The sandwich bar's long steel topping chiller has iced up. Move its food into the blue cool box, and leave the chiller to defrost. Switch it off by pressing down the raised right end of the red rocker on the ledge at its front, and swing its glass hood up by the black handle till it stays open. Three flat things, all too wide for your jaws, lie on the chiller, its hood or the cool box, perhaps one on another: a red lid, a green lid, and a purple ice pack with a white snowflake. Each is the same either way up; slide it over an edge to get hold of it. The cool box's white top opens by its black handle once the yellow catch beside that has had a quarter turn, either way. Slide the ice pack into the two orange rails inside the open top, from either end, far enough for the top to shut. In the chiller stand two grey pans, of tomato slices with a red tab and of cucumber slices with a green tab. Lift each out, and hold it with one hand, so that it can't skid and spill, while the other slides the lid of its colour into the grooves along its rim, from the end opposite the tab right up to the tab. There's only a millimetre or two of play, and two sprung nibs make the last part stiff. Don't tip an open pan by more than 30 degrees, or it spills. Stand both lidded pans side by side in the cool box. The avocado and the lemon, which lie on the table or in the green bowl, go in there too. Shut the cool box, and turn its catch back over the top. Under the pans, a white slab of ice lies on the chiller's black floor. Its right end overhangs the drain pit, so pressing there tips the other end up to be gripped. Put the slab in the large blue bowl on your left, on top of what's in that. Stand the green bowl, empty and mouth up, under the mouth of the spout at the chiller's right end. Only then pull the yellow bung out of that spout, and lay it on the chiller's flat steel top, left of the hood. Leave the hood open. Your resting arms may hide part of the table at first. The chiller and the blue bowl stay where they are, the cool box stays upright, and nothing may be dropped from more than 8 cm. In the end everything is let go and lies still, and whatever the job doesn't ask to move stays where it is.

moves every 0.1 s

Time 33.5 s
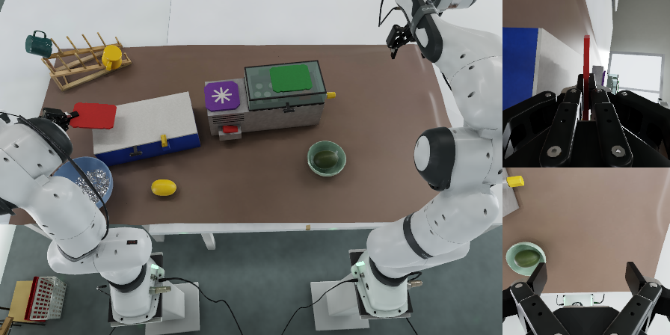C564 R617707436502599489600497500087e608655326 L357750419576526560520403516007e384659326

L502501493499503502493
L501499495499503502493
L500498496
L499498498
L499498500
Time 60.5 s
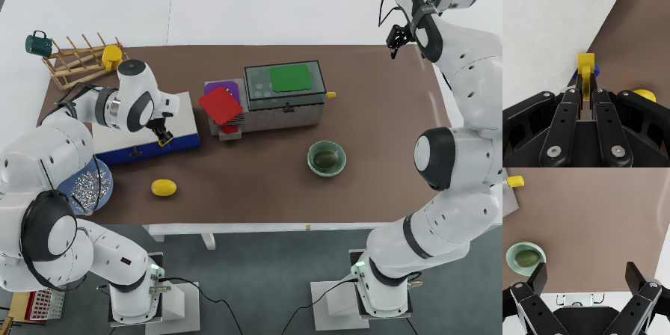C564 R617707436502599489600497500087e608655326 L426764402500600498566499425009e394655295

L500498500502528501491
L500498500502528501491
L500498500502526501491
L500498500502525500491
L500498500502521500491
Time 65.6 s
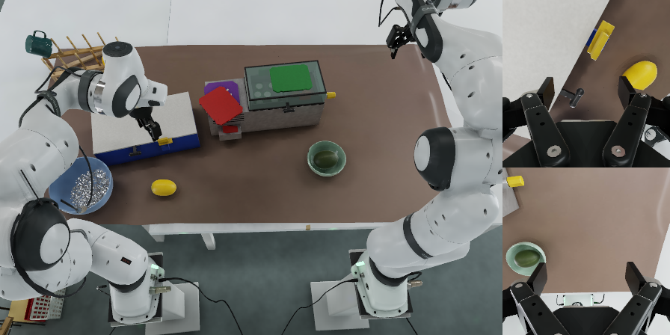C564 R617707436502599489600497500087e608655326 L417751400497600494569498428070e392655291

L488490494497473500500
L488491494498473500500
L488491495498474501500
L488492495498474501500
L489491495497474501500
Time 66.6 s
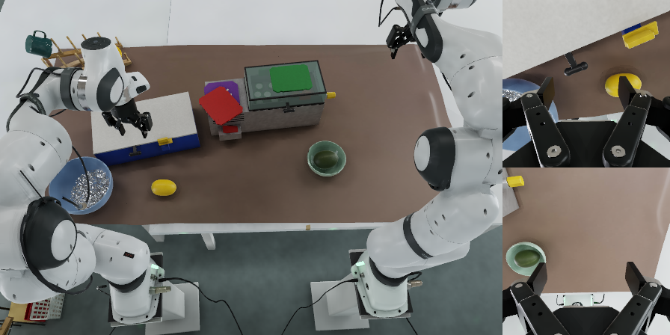C564 R617707436502599489600497500087e608655326 L407749397500599486599499487070e394655289

L489493497497474501500
L489497496497474501500
L490501496497475501500
L493509495497481501500
L497516495498487500500
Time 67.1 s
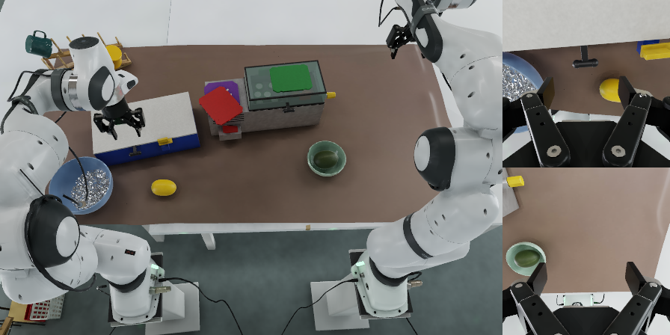C564 R617707436502599489600497500087e608655326 L402749396502599484599500516070e396655289

L500520494498492500500
L502520495499494500500
L503515497500496500500
L503512498501497499500
L503510499502498499500
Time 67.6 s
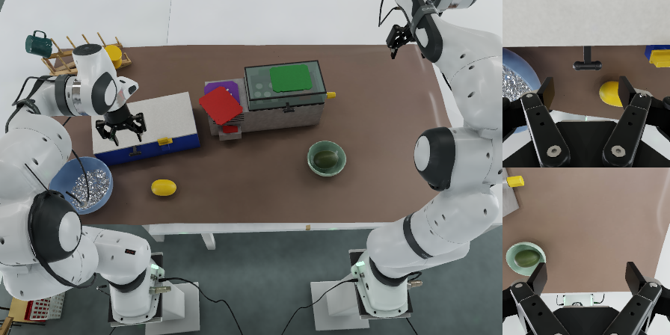C564 R617707436502599489600497500087e608655326 L402755394503598482598501521070e396655291

L503510499
L503511498
L503511498
L503510498
L502507499
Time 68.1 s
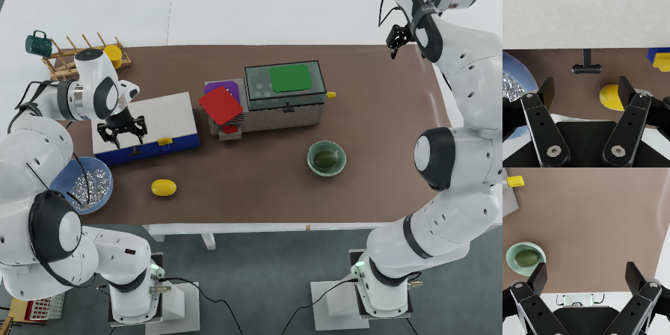C564 R617707436502599489600497500087e608655326 L402758393503598482598501521070e396655291

L502504499
L502503500
L502502500
L502502500
L503502500
L502502500
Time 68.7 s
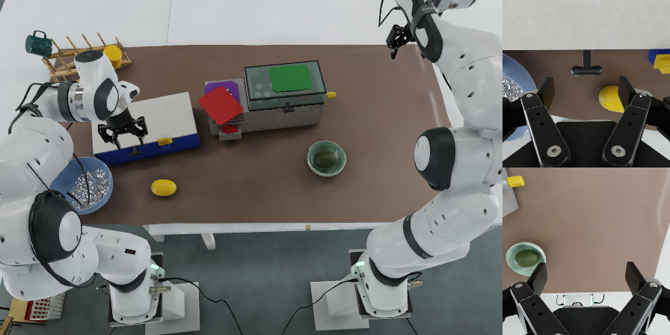C564 R617707436502599489600497500087e608655326 L402759394503598483598501522070e396655291

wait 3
L500498499
L500498499
L500498499
L500507497
L500515496
L500524494
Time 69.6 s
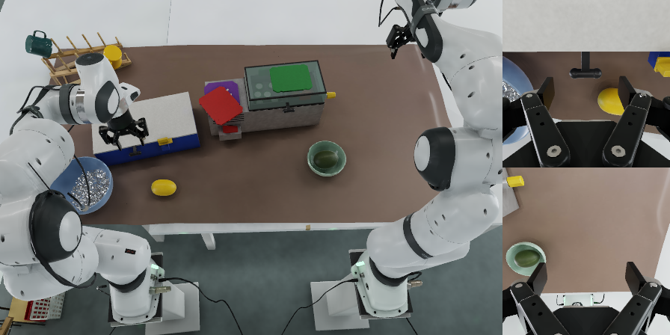C564 R617707436502599489600497500087e608655326 L402762393504599484597500523070e396655291

L500529493
L500529493
L500527495
L500519498
L500512501
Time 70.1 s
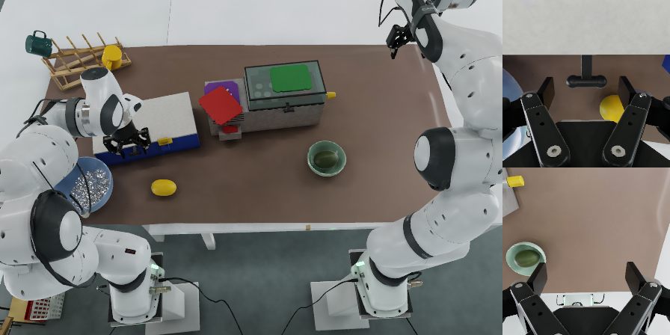C564 R617707436502599489600497500087e608655326 L403770390504599484597500523070e396655291

L499506502
L499504503
L499503503
L499503503
L499503503499500500460
L499502503499500500460
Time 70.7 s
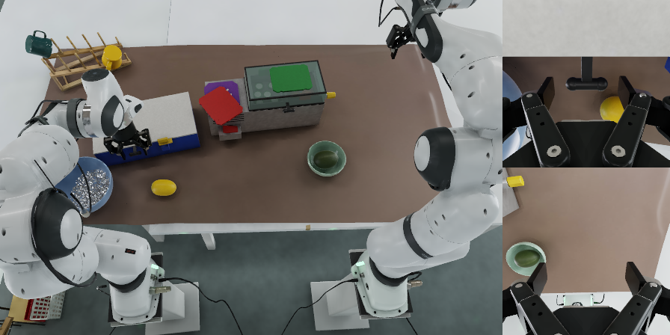C564 R617707436502599489600497500087e608655326 L403771390504599484597500523062e396655292

L499501503499500500460
L500499503499500500460
L499498503500501500460
L499498503500501500460
L499498503500501500460
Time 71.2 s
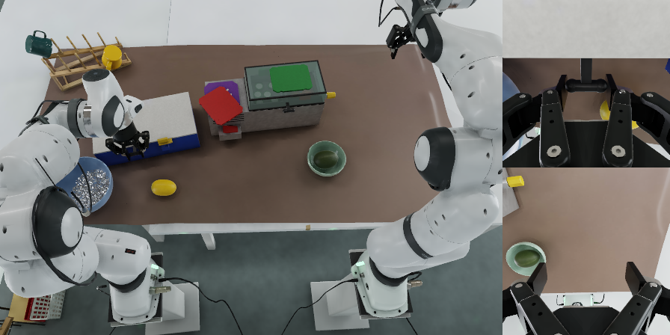C564 R617707436502599489600497500087e608655326 L403772390504599484597500523043e397655293

L499498503
L499498503
L499498503
L500498502
L500490502501500500490
L500482502503500501490
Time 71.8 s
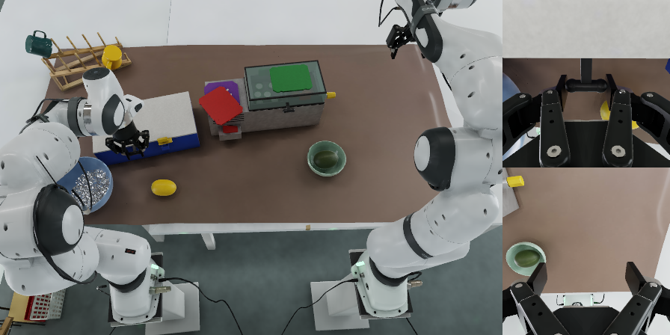C564 R617707436502599489600497500087e608655326 L403772391504598483597500523043e397654293

L500473502505500501490
L500466503507500501490
L499457504509500502490
L499452504510500502490
L498449505511500503490
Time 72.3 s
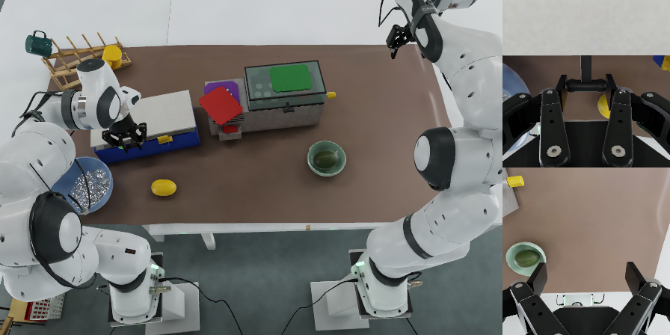C564 R617707436502599489600497500087e608655326 L402762394504599487597499522043e396655290

L497449505511500504490
L496452506511499504490
L496454507511499505490
L495457509510499505490
L495458510509499505490
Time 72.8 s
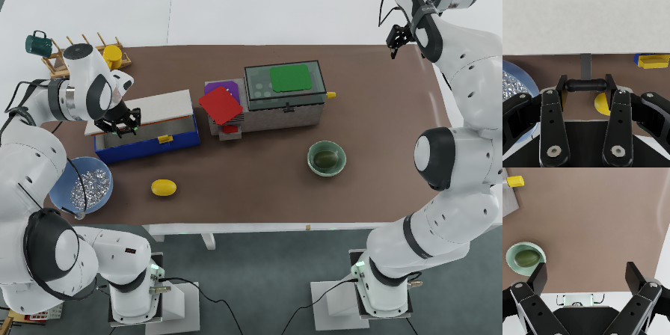C564 R617707436502599489600497500087e608655326 L402748399503600497598498522043e396656283

L494460512509499505490
L494460514509499505490
L493462516509499505490
L492463517509499506490
L492465520508499506490
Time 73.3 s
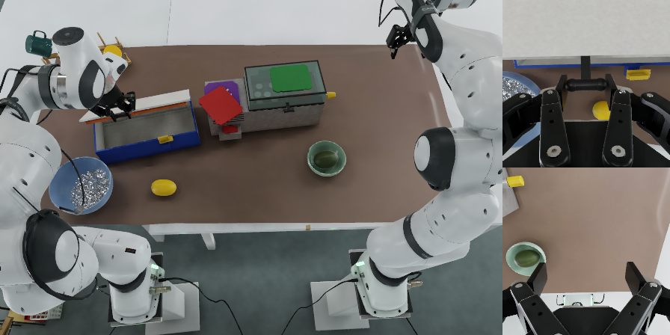C564 R617707436502599489600497500087e608655326 L400736407502600506598497521043e396656283

L491466522508499506490
L490468525508498506490
L490469528509499506490
L489471531509499506490
L489472532509499505490
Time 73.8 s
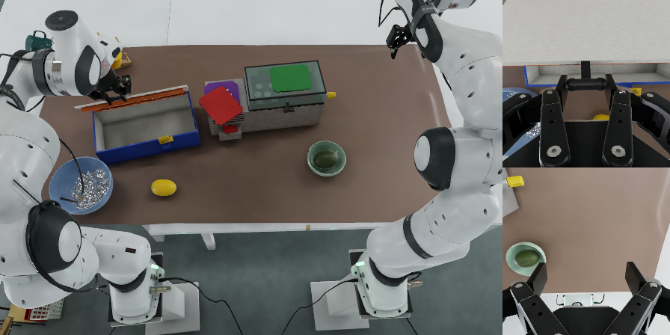C564 R617707436502599489600497500087e608655326 L397727417499599514598498522043e397655287

L488475534509499505490
L488476536509499505490
L488479538509500505490
L488481539509500505490
L488484539509500505490
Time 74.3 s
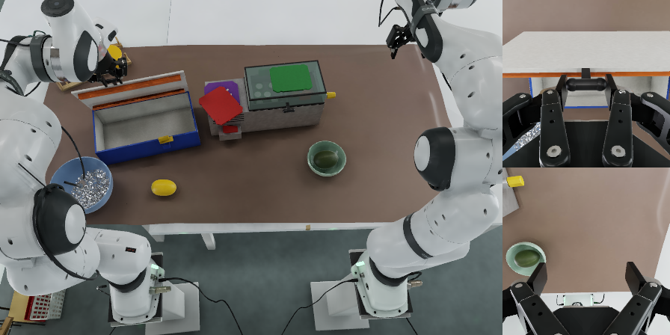C564 R617707436502599489600497500087e608655326 L394721430497597522597498523043e398654294

L488486540509500505490
L488490539509500505490
L488492538509500505490
L489495535508500505490
L490497532507501504490
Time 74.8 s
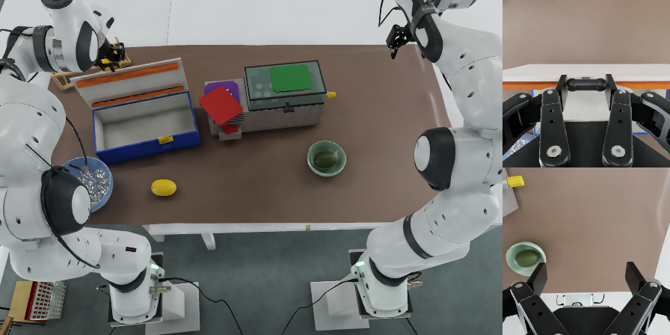C564 R617707436502599489600497500087e608655326 L391718442495595530597498523043e399654302

L492498523505501504490
L493500520505501504490
L493501517505501504490
L494501516505500503490
L495501512504500503490
